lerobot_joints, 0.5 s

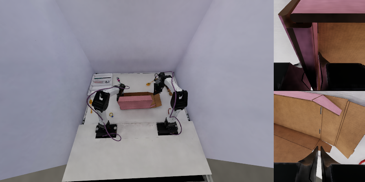R joints 7 105 87 -65 -23 5, 321 -197 136, 7 40 -92, 6 -92 -39, 4. L joints -24 110 68 -49 0 -24, 273 175 18, 1 0 -100, 2 -100 0, 8. Camera -167 16 957, 54 -3 -84, -3 -100 1
{"right_j1.pos": 6.7, "right_j2.pos": 105.2, "right_j3.pos": 86.8, "right_j4.pos": -65.1, "right_j5.pos": -22.6, "right_j6.pos": 5.4, "right_grip.pos": 5, "left_j1.pos": -23.6, "left_j2.pos": 109.8, "left_j3.pos": 68.5, "left_j4.pos": -48.6, "left_j5.pos": -0.2, "left_j6.pos": -24.0, "left_grip.pos": 9}

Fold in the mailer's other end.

{"right_j1.pos": 4.0, "right_j2.pos": 110.0, "right_j3.pos": 94.6, "right_j4.pos": -65.2, "right_j5.pos": -21.5, "right_j6.pos": 6.5, "right_grip.pos": 0, "left_j1.pos": -23.3, "left_j2.pos": 110.3, "left_j3.pos": 68.6, "left_j4.pos": -51.2, "left_j5.pos": 0.5, "left_j6.pos": -22.8, "left_grip.pos": 0}
